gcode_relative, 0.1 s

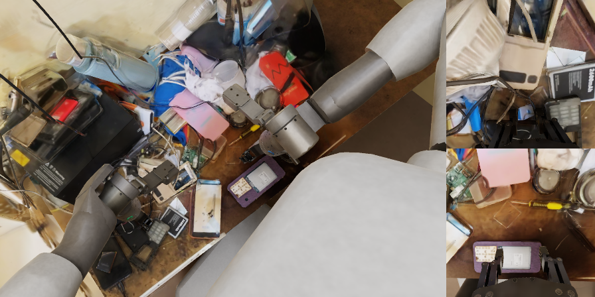R 251 -214 103, 25 -3 -97, -12 -99 0, 51. L 363 75 12, -1 0 -100, -100 1 1, 28. Camera 133 38 940, 20 -23 -95, -76 -65 0

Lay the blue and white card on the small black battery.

T1 G91 G1 X0.0 Y0.0 Z0.0 A0.0 B0.0 C0.0 S49.7
T2 G91 G1 X0.0 Y0.0 Z0.0 A0.2 B0.0 C-0.1 S27.6
